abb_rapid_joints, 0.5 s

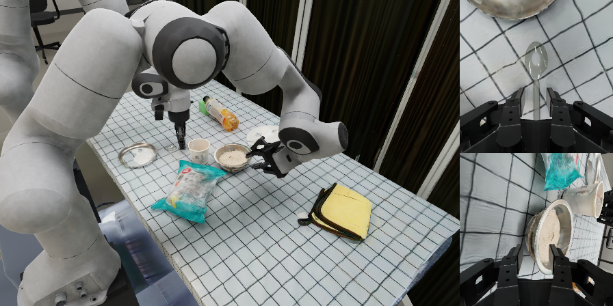R joints -10 41 1 -102 45 106 79, 555 -180 60, -26 73 -63, -20 60 78, 34. L joints -22 17 0 -145 0 162 140, 422 81 30, 0 0 -100, 45 89 0, 29. Camera 54 -765 696, 45 65 -62, 82 -57 0
T_ROB_R: MoveAbsJ [-10.1,40.6,1.0,-102.2,44.9,106.4,79.3], vmax, fine, tool0;
T_ROB_R: g_MoveTo 33.7;
T_ROB_L: MoveAbsJ [-22.0,16.9,0.1,-145.3,0.1,162.3,140.0], vmax, fine, tool0;
T_ROB_L: g_MoveTo 28.6;

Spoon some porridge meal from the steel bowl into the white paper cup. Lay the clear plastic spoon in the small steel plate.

T_ROB_R: MoveAbsJ [-9.6,40.9,1.4,-103.0,45.5,107.6,78.9], vmax, fine, tool0;
T_ROB_L: MoveAbsJ [-22.0,18.3,0.1,-145.1,0.1,163.4,139.5], vmax, fine, tool0;
T_ROB_L: g_MoveTo 28.7;
